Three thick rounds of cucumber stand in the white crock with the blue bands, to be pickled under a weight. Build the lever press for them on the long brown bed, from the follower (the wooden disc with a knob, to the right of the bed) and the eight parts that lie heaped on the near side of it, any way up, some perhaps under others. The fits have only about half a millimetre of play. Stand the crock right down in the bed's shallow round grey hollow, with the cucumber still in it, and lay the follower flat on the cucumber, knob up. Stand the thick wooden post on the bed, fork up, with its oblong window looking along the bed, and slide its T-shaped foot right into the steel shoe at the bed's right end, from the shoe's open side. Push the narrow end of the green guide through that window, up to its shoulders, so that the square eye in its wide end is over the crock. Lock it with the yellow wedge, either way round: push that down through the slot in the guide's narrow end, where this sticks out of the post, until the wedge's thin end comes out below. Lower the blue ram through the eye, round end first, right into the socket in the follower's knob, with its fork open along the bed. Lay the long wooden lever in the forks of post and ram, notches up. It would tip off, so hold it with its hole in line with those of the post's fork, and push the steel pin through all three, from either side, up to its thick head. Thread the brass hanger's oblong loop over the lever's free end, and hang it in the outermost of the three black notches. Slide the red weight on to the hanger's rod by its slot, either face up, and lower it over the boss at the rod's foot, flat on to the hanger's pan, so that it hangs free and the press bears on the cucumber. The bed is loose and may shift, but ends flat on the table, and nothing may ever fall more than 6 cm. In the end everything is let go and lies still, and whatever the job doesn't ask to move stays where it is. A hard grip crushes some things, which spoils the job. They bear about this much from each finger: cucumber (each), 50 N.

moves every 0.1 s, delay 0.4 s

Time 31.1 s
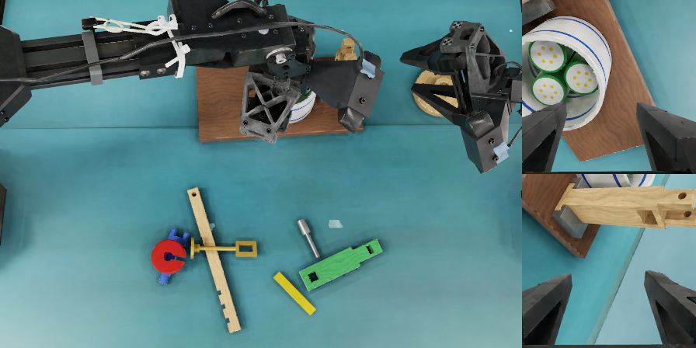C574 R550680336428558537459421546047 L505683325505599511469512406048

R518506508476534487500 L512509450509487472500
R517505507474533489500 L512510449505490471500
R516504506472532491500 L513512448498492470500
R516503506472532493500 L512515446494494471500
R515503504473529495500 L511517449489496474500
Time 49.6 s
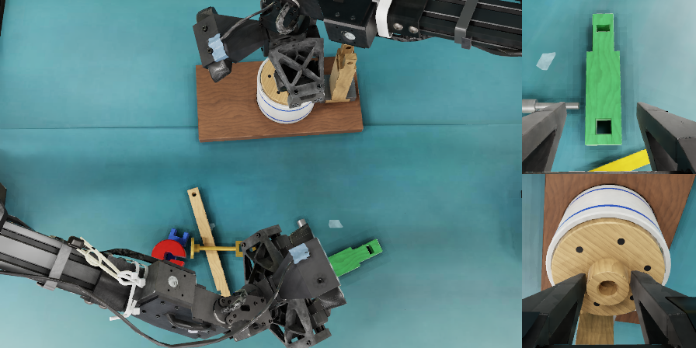C574 R509688338500600499476501597027 L520698270564571530542501409048

R499497502
R498498501
R499500501
hold
R500502501
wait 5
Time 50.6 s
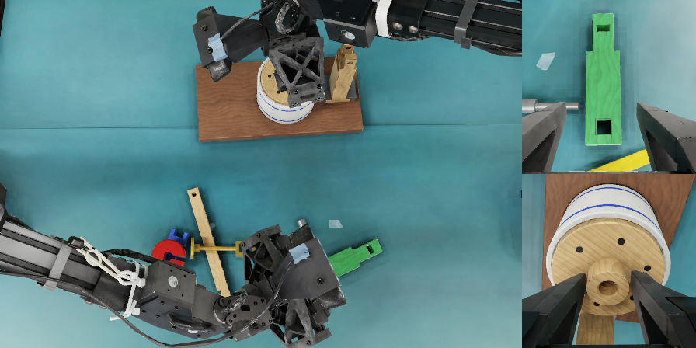C574 R509688338500600499476501597027 L520698270564571530542501409048

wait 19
R500503500
R499506500
R499508500
R499509500
R499506500
R500507500
R500507500
R500507500
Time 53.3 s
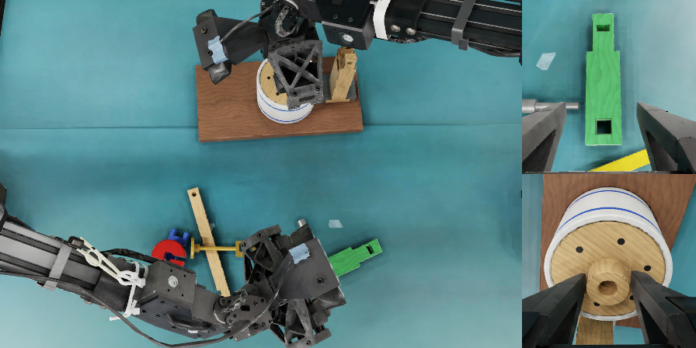C574 R509690338500600499476501597027 L520698270564571530542501409048

R500504500
hold
hold
hold
R500498500 L508508504498500504500
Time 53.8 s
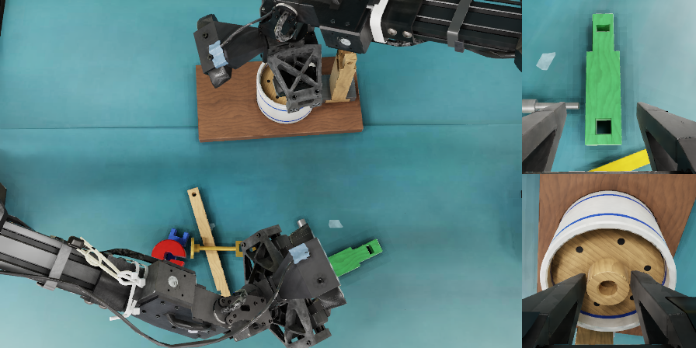C574 R509692338500600499476501597027 L520698270564571530542501409048

R500496501501500500490 L514515507496500509500
R500496501501500500516 L519519510495499509500
R499496501501500501516 L521518510494498507500
R499488500501500501513 L517515506496499503500
R499480500500500501500 L513512503
R498468500 L510508501
R495456502 L508505500
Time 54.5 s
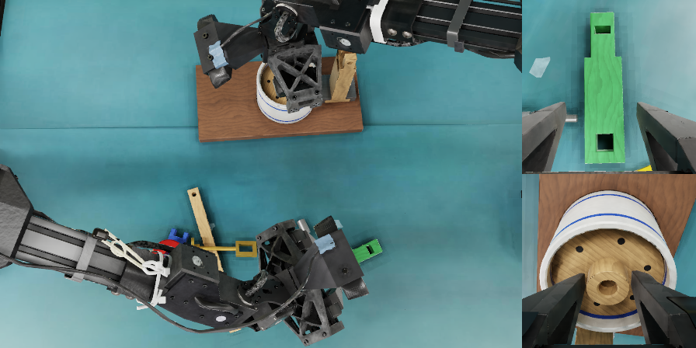C574 R509692338500600499476501597034 L524702273557578527541502409048

R494463503502500504500 L506502500
R494475502502500504500 L504500500
R494483502502500503500 L504498500
R494484503502500504500 L504498500
R494485503502500504500 L503499500
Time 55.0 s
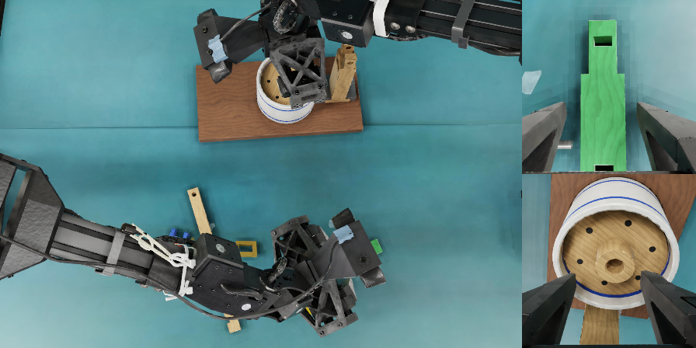C574 R510687338503600497476503597042 L528707274555580526542500409048

R495486503502500504500 L502499500
R496488503502500503500
R497493502
R498496501
hold
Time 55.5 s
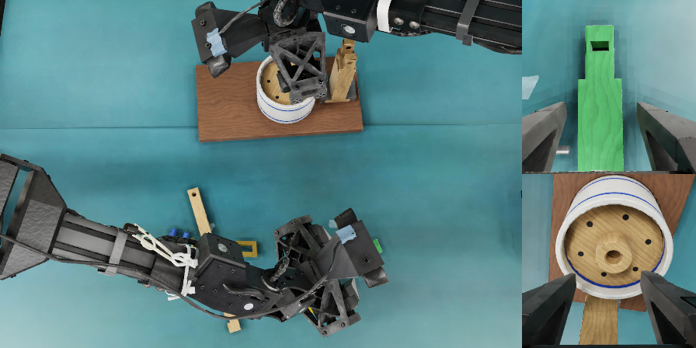C574 R510684338502600498476503597042 L529707274556579525542500409048

hold
hold
hold
hold
L500500500500500500460
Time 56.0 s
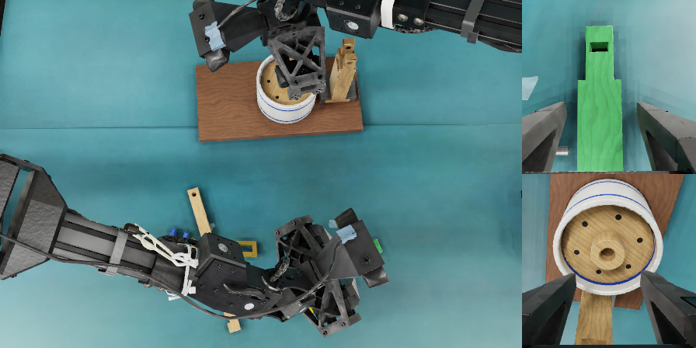C574 R509681339500600499475501597042 L529707274556579525541500409048

L499500500500500500460
L500500500500500500464
L499500500500500500471
L499500500500500500471
L499500500500500500471
L500490500
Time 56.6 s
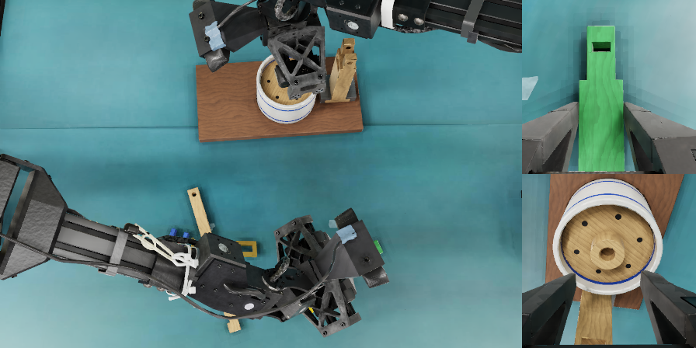C574 R509681339500600499475501597042 L529707274556579525541500409029

L500480500
L500468500
L502457499
L504464499499499497490
L504475499499499497490
L503484499
